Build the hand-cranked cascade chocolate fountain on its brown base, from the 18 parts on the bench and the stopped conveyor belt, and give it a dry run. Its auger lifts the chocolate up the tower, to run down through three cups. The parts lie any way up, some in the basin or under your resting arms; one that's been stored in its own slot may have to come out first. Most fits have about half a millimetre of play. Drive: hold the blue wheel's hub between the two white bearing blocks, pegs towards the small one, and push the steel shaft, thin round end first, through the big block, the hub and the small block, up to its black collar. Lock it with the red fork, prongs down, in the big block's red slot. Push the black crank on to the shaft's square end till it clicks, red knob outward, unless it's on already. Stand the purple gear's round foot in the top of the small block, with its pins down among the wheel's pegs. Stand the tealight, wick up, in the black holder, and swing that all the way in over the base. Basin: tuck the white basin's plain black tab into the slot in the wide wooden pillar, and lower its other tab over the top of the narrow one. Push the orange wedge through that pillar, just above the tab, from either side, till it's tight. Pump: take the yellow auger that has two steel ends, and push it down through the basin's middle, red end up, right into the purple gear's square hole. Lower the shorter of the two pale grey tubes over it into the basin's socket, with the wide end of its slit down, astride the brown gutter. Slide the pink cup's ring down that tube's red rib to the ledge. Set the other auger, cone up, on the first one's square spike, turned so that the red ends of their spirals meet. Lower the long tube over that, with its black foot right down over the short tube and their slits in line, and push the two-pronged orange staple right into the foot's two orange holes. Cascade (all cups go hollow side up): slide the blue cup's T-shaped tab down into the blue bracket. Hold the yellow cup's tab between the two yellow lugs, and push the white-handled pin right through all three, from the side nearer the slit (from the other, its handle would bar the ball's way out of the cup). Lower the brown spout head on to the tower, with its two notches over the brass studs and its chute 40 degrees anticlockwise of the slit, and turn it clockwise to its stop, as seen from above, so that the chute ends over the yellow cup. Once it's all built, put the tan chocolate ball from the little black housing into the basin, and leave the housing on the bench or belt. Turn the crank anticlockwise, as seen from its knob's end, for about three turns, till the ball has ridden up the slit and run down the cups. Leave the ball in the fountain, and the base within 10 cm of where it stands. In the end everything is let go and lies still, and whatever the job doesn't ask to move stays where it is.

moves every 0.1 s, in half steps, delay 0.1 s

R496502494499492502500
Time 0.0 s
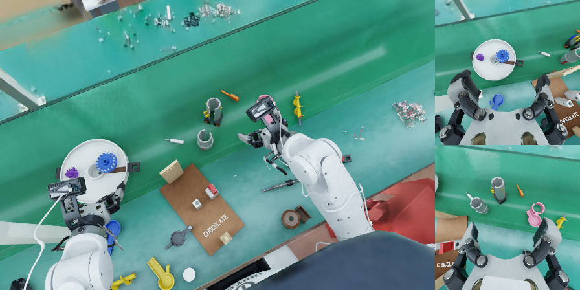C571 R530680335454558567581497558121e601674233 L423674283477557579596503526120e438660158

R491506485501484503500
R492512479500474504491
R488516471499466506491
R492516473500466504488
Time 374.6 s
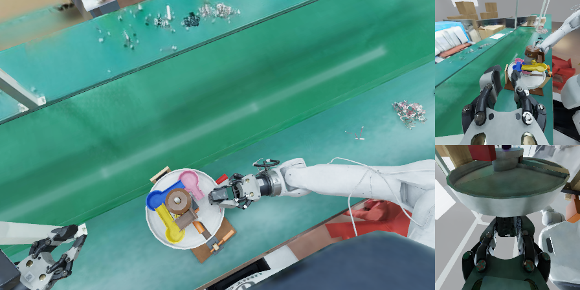C571 R501676275405484474526500404037e624642276 L431643254563508577578501437019e408583150

hold
hold
hold
hold
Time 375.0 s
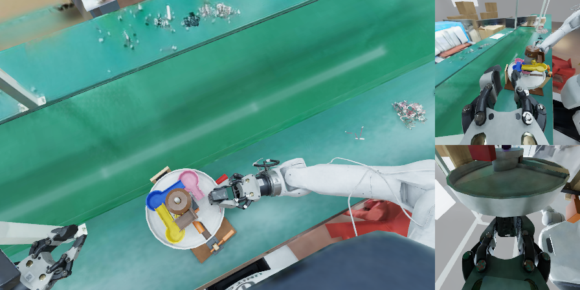C571 R501676275405484474526500404037e625640275 L431643254563508577578501437019e408583150

R520490504503500493490
R539480510504500484490
R560476523511496479490
R565478526517492475490
R541486522513496484490
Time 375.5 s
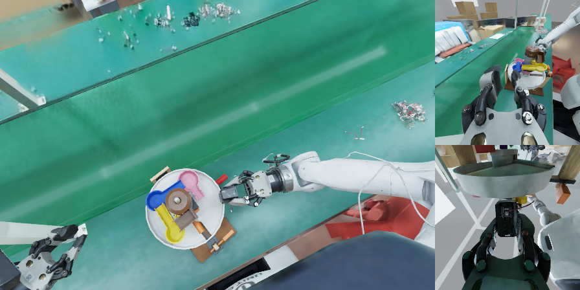C571 R510674277404498471529501404037e631633275 L431643254563508577578501437019e408583150

R529500519517490492490
R532516516524480489490
R536522533530480487490
R534522532529480488490
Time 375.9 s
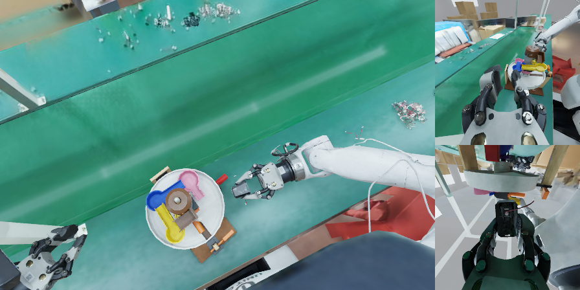C571 R517676279409512461541512409037e634627274 L431643254563508577578501437019e408583150

R535524530527480488490
R533522529527478488490
R531520530529478488490
R531520530529478488490
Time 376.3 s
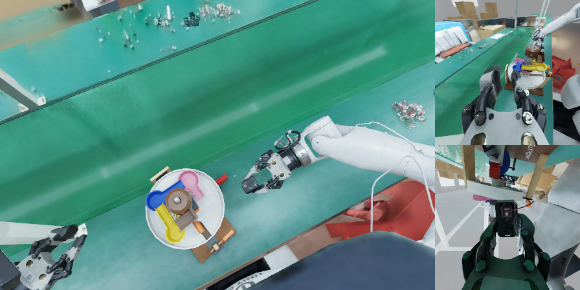C571 R526682285420531449559525423037e633625277 L431643254563508577578501437019e408583150

R531522529529478488490
R531522529526478489490
R532522527526478489490
R532522527527478488490
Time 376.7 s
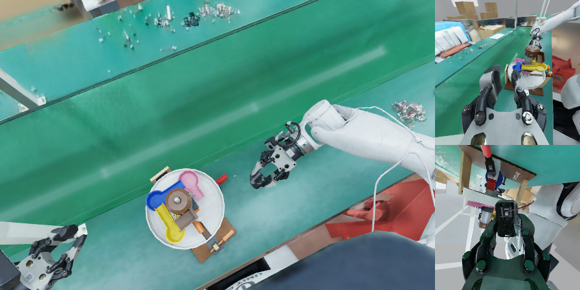C571 R532687289431547445572533438037e631625279 L431643254563508577578501437019e408583150

R533522525527478488490
R533522525527478488490
R533522525527478488490
R533522525527478488490
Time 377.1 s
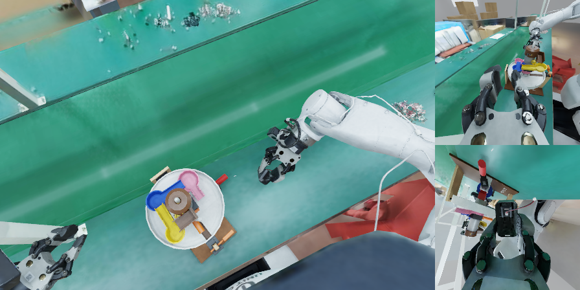C571 R541693294448566446585535461037e629623282 L431643254563508577578501437019e408583150

R533522525527476488490
R532522522526476489490
R530522521526476489490
R533524520527476488490
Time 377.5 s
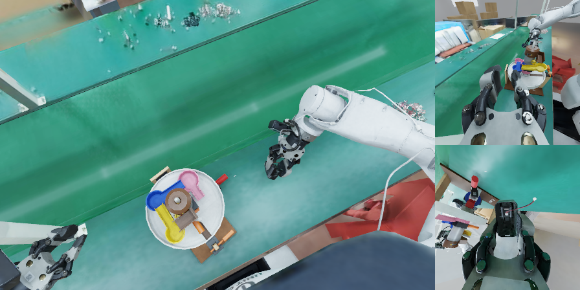C571 R548699299463580453593533483037e628620284 L431643254563508577578501437019e408583150

R533522520527476488490e497480507
R533520520524476489490e499480506
R536522524527476488490
R534522523527478488490
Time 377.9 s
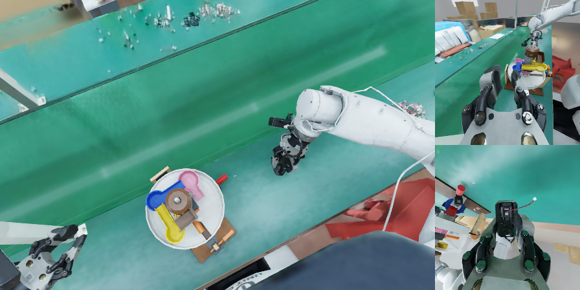C571 R555704304479591465597525506037e628618284 L431643254563508577578501437019e408583150

R535522519527478488490
R534524521527476488490
R535524519525476487490
R535524519525478487490
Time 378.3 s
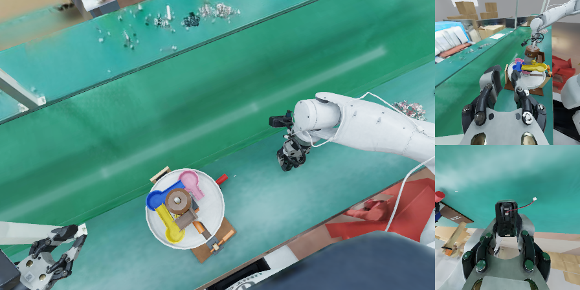C571 R563709309493598481596512526037e628617284 L431643254563508577578501437019e408583150

R532524518523480488490
R527524514519482491490
R521520511516486494490
R514512504506492496490
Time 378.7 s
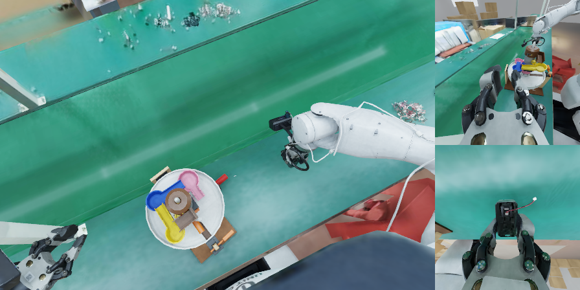C571 R568714314501600497592500539037e629617284 L431643254563508577578501437019e408583150

R508514497
R504518500501498498490
R504518500
R504516500
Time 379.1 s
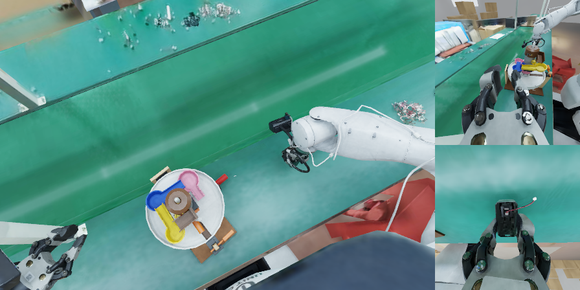C571 R569716314502600497591499541037e629617283 L431643254563508577578501437019e408583150

R506516501503500499490
R505516498
R503516497
R503510497
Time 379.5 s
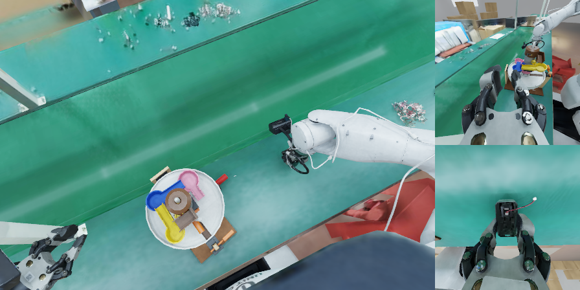C571 R569719314502600499591498541037e629618284 L431643254563508577578501437019e408583150

R503504497
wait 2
R503504499
R503506499
R503508499
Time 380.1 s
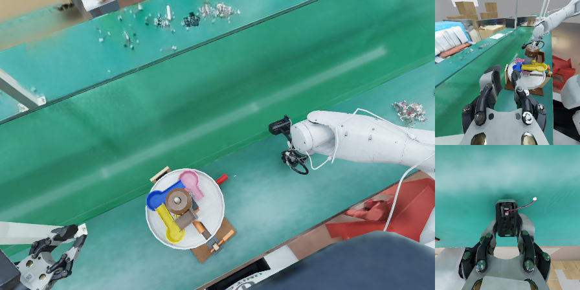C571 R569720314502600499591498541037e628618284 L431643254563508577578501437019e408583150

R501508498
R501508498
R501508498
R501506498
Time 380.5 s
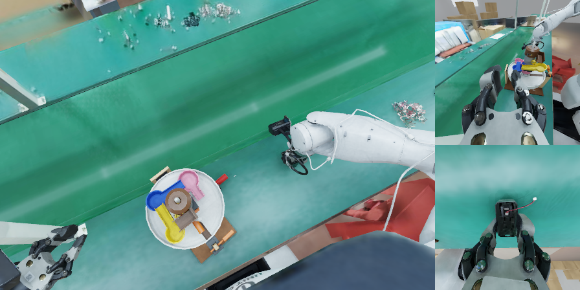C571 R569721314502600499591498541037e628619284 L431643254563508577578501437019e408583150

hold
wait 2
R500500500500498500516
R500500500500498500516
R500500500500500500513
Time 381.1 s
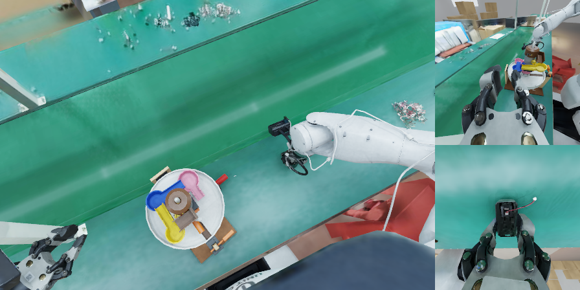C571 R569722314502600499591498542048e628619284 L431643254563508577578501437019e408583150

hold
hold
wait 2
R499476502
R499452502
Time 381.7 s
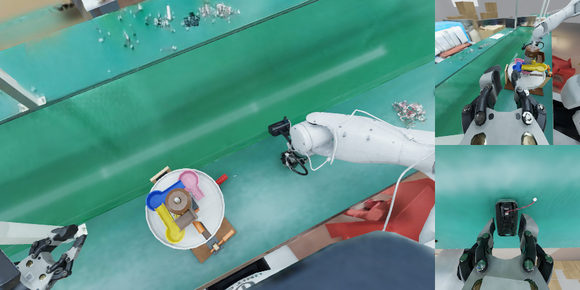C571 R569721313503600498591498542051e628619284 L431643254563508577578501437019e408583150

R491438511506492502500
R484438517508484506500
R477458518512476512500
R475478522513470514500
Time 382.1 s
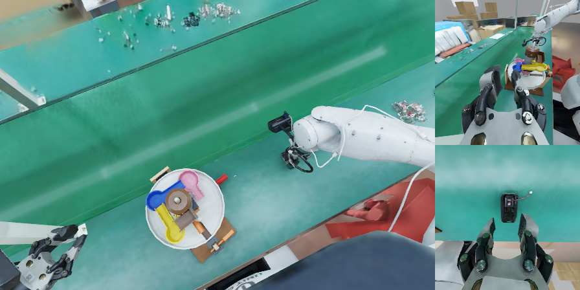C571 R567711315500600501587499549051e631615282 L431643254563508577578501437019e408583150

R477490518513468514500
R476492520516470513500
R476492516514470513500
R476494516513468514500
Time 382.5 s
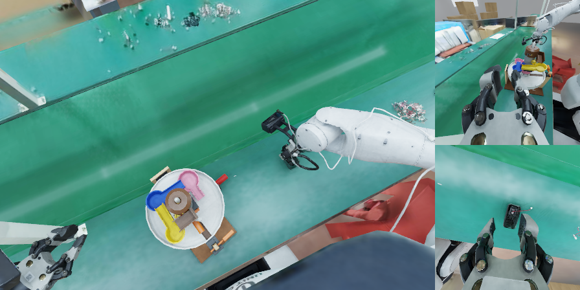C571 R561709319487598511571502570051e633614280 L431643254563508577578501437019e408583150

R477494518513468514500
R478494517514468513500
R478494517514468513500
R478496517514468513500
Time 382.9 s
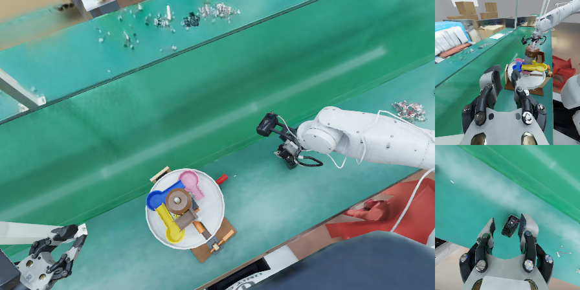C571 R555707323473595516552501586051e634614279 L431643254563508577578501437019e408583150

R480498517514470513500
R481498514514470513500
R483498510514470513500
R481500509514470513500
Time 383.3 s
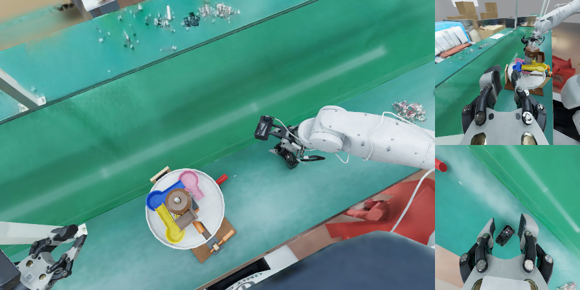C571 R550706326461590518533496594051e635614279 L431643254563508577578501437019e408583150

R480500507514470513496
R481500505513470514500e503512493
R480502500513470514500e503512493
R485502500513470514500
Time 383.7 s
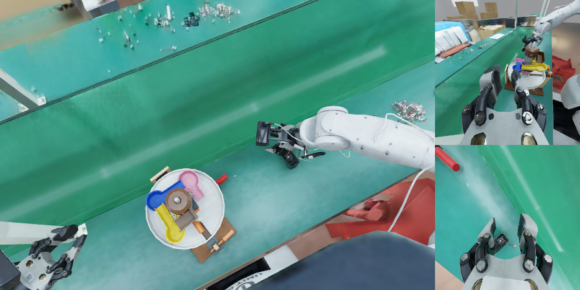C571 R544705327446582516509486599048e635615278 L431643254563508577578501437019e408583150

R483502495514470513500
R482502497516472513500
R481504490515470515500
R483506489513470514500
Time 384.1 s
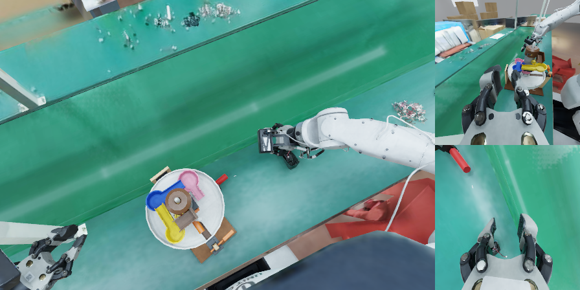C571 R539705326435575513491476597048e635616278 L431643254563508577578501437019e408583150

R482506486513470514500
R481506483515470515500
R483508480515470515500
R484508480515472517500
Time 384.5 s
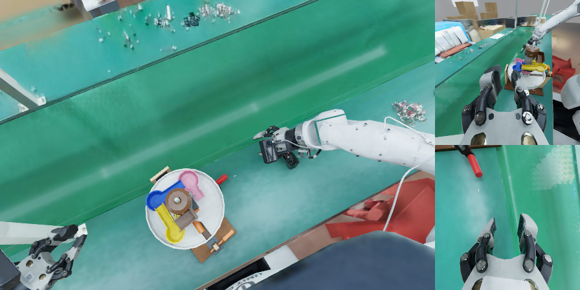C571 R535705323425565505474463589048e633618279 L431643254563508577578501437019e408583150

R483508478515472517500
R485510474515472515500
R485510470515470515500
R485510470515470517500
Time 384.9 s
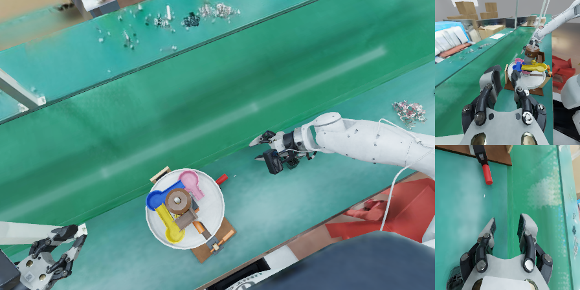C571 R530705318417555495461449577048e631621281 L431643254563508577578501437019e408583150

R483510469515472517500
R483510469515472517500
R484510467515472517500
R485512470515472515500e478530506
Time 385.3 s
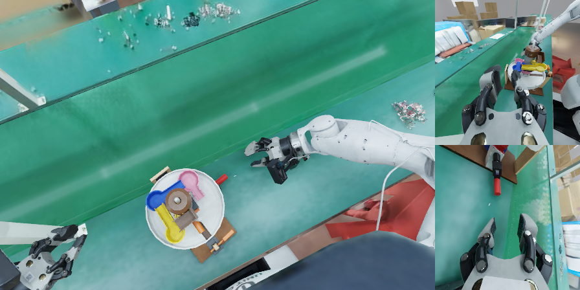C571 R526706311412543481454433559048e626625283 L431643254563508577578501437019e408583150

R485512468515470515500e476532505
R482506471516472520500
R478508471515474517500
R479512474512478514500
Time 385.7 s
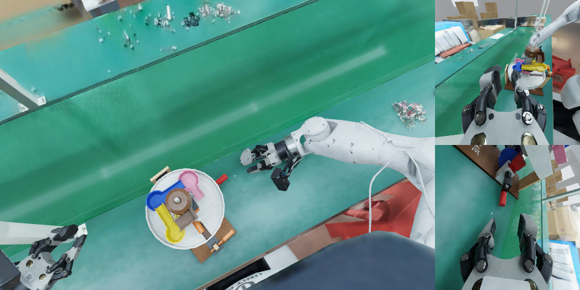C571 R523707305412536468453423543048e622630285 L431643254563508577578501437019e408583150

R483508480509482510500
R487510486505490504500
R485508489
R487508490
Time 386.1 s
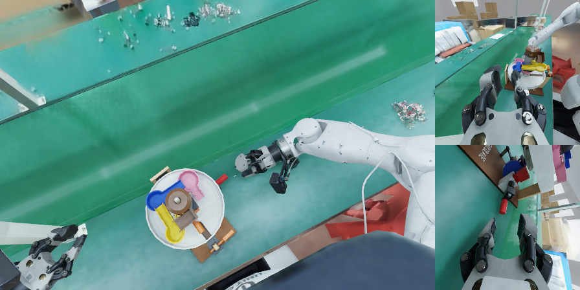C571 R519709301414532461454418534048e617633287 L431643254563508577578501437019e408583150

R489508491
R489506491502498501500
R489506491
R489506491
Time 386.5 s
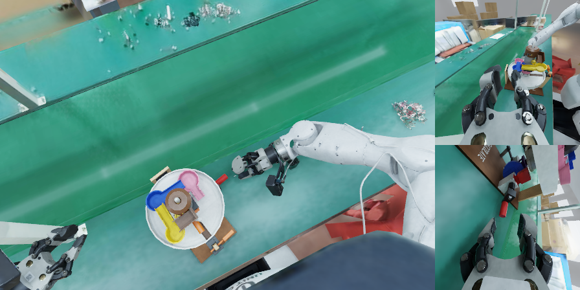C571 R516709300414532461454417533048e616634287 L431643254563508577578501437019e408583150

R494504493
R498502495
hold
hold
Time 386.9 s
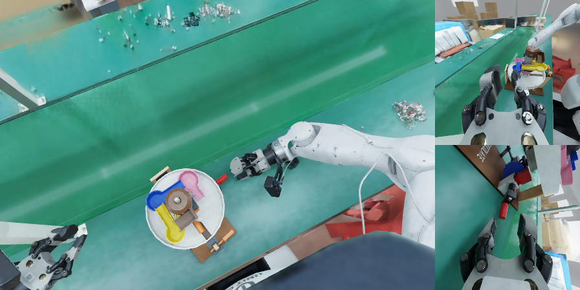C571 R515710299414532461454418533048e615634287 L431643254563508577578501437019e408583150

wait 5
R483508489498498499500
R466516477
R458520482
R458520495
R462514519
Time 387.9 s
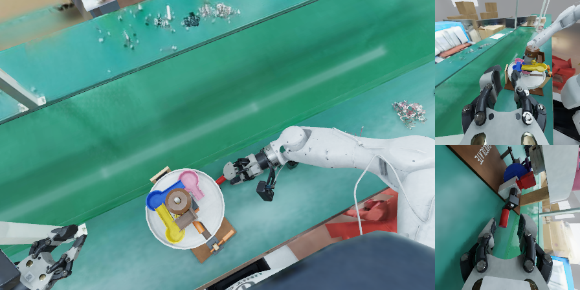C571 R509713295414532459453418533048e611637288 L431643254563508577578501437019e408583150

R466508533
R469496543
R469486543
R474470537
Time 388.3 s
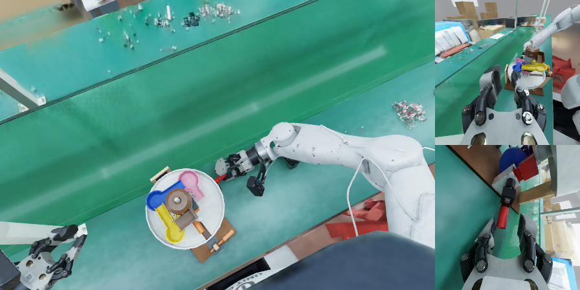C571 R502714301415533459453418533048e603639290 L431643254563508577578501437019e408583150

R479458528
R491446516
R499442508
R507446499
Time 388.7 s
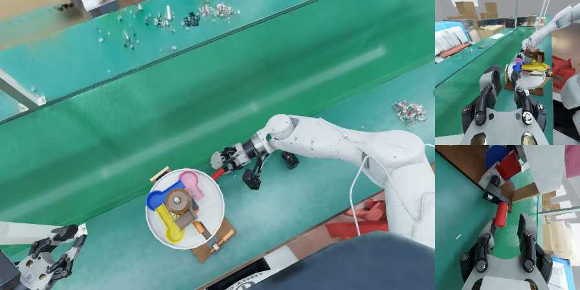C571 R500707303415533459452419534048e604636291 L431643254563508577578501437019e408583150

R511448494
R518460484
R523472477
R525480472
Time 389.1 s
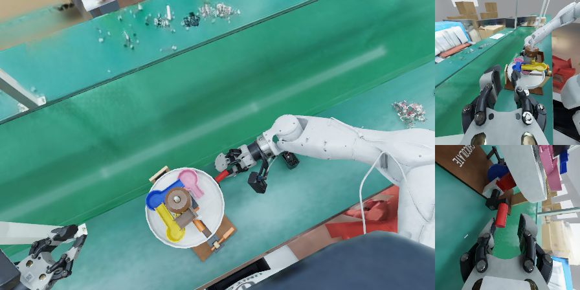C571 R504702299415533459452419533048e612632289 L431643254563508577578501437019e408583150

R527492468
R530504465e535500478
R533514464e534504477
R523526477
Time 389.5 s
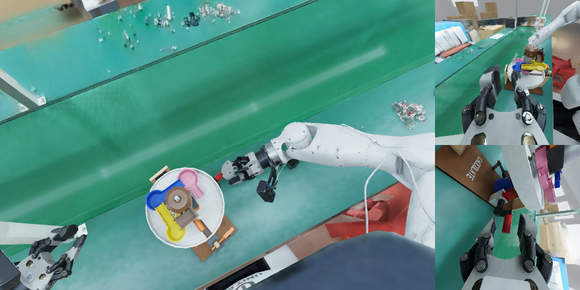C571 R510702292415532459453418533048e617632287 L431643254563508577578501437019e408583150

R512540488
R501546503
R493548510
R484540523
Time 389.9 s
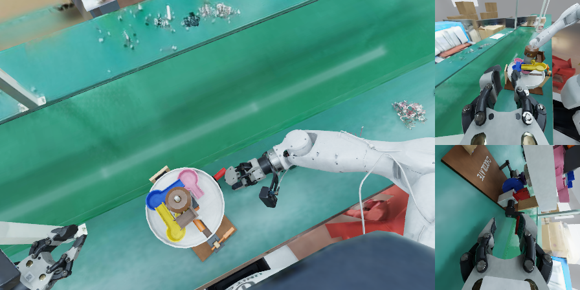C571 R511708291414532460454418533048e616635286 L431643254563508577578501437019e408583150

R479532530
R472520536
R469510543
R464500550
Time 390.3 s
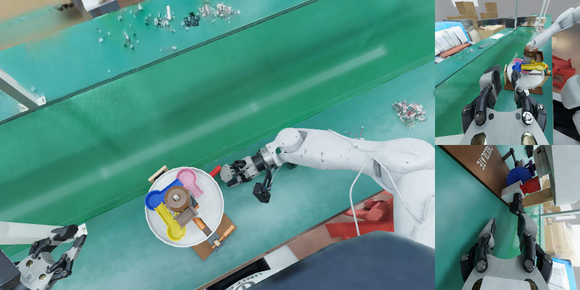C571 R506715296415532458453418533047e608640288 L431643254563508577578501437019e408583150

R465494552
R472478547
R475464539
R484450528
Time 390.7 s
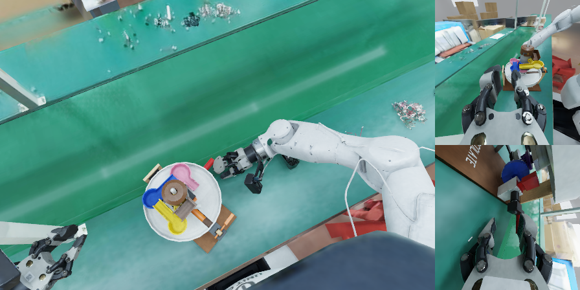C571 R500713302415533459452419533047e603640290 L431643254563508577578501437019e408583150

R491444516
R504446500
R511448494
R520462483
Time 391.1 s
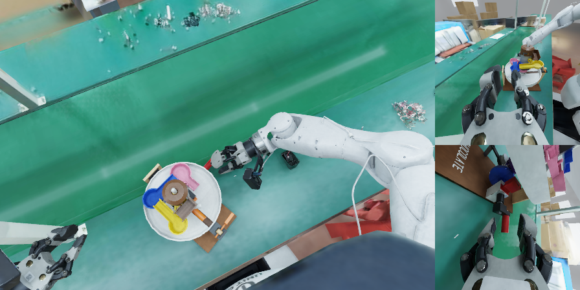C571 R500704303415533459453418533047e606636290 L431643254563508577578501437019e408583150

R526474474
R531490468
R533502464
R533508462e538500477
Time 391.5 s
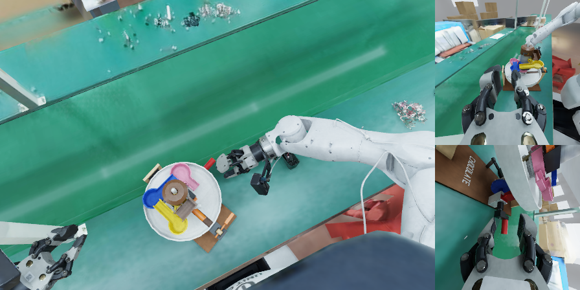C571 R506700297414532460454418533047e615633288 L431643254563508577578501437019e408583150

R533506462e538500477
R526518474
R519534482
R509546495
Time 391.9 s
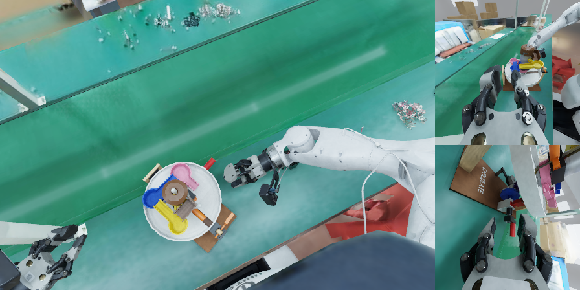C571 R511704291414532460454418533047e619634285 L431643254563508577578501437019e408583150

R499550502
R489542517
R481538524
R474526535
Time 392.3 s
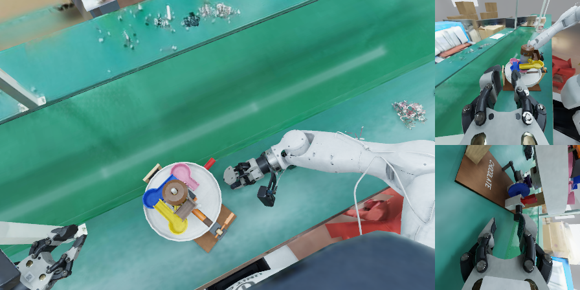C571 R509712293415532459453418533047e613638286 L431643254563508577578501437019e408583150

R471516538
R469506543
R466498544
R469484543
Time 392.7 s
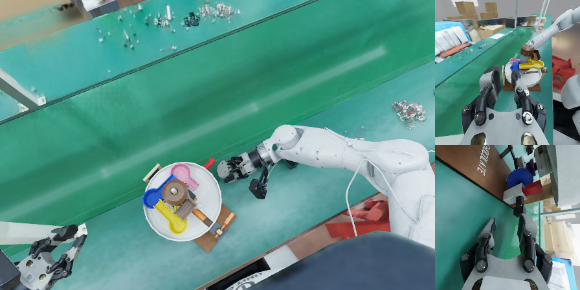C571 R504715298415532459453418533047e606641287 L431643254563508577578501437019e408583150

R473474538
R481460529
R487448521
R498442510
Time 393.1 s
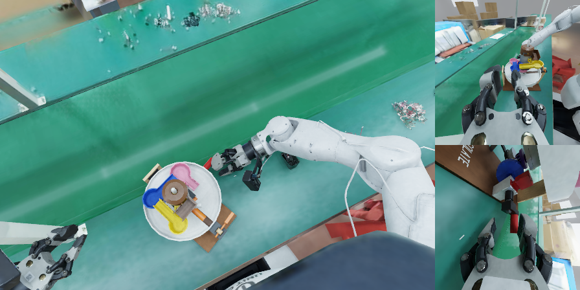C571 R499710303415533459453419533047e603640289 L431643254563508577578501437019e408583150

R506446501
R516458487
R523466477
R530484469
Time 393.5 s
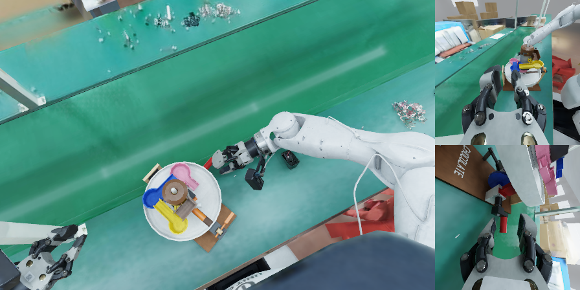C571 R502701301414532460453418533047e610635289 L431643254563508577578501437019e408583150

R531496468
R533504464e540498478
R533504462e539498475
R529514467
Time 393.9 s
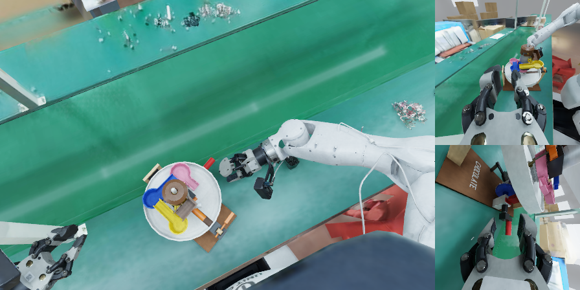C571 R507700295415532459453418533047e617634286 L431643254563508577578501437019e408583150

R526524474
R514534487
R506534496
R499530502
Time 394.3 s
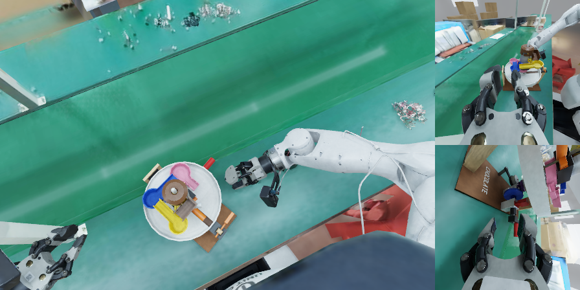C571 R511705290414532460454418533047e620635284 L431643254563508577578501437019e408583150

R501520503
R500514504
R497514507
R494514508
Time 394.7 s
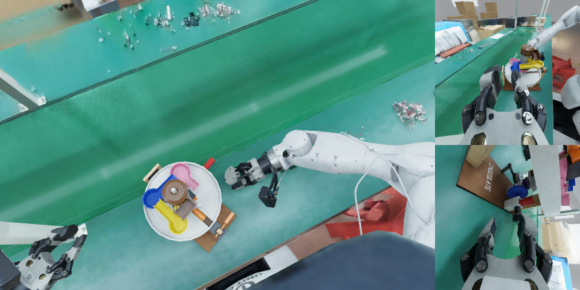C571 R511709291414532460454418533047e617637284 L431643254563508577578501437019e408583150

R495512507
R497512507
R497514507
R498510506
